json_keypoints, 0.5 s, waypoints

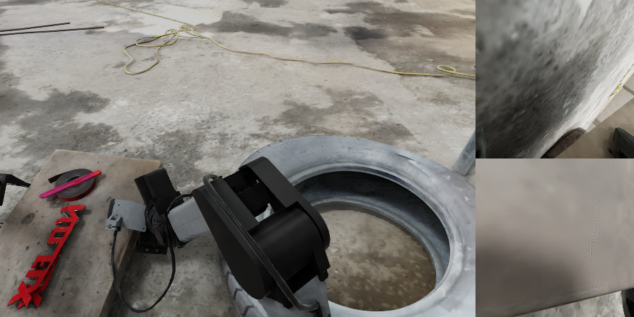R 376 186 58, 55 56 -63, 75 2 66, 90. L 371 498 52, 62 -50 -60, 71 4 70, 89. Camera -126 -109 630, 79 15 -59, 18 -98 0
{"right": {"points": [310.0, 119.1, 133.2, 334.3, 185.0, 21.3, 416.8, 186.7, 94.7]}, "left": {"points": [296.3, 558.9, 123.4, 409.7, 500.4, 90.1, 332.2, 496.2, 13.2]}}

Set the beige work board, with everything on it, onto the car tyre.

{"right": {"points": [293.7, 132.6, 152.6, 316.3, 201.4, 40.8, 401.7, 203.1, 119.2]}, "left": {"points": [304.3, 540.4, 136.0, 419.1, 477.5, 111.9, 340.9, 472.6, 27.4]}}
